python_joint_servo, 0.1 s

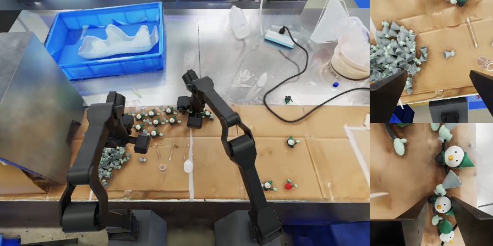R joints 25 145 131 -67 0 -58, 476 -15 18, 13 6 -99, 98 -14 12, 29. L joints 3 89 73 -74 0 13, 265 244 122, -1 0 -100, -18 -98 0, 86. Camera -21 24 833, 48 1 -87, 1 -100 -1
right.servo_j([0.429, 2.537, 2.278, -1.172, 0.002, -1.004])
right.gripper.move(0.029)
left.servo_j([0.051, 1.550, 1.270, -1.295, -0.002, 0.229])
left.gripper.move(0.086)

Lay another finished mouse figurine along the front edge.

right.servo_j([0.428, 2.498, 2.263, -1.174, -0.002, -1.005])
right.gripper.move(0.013)
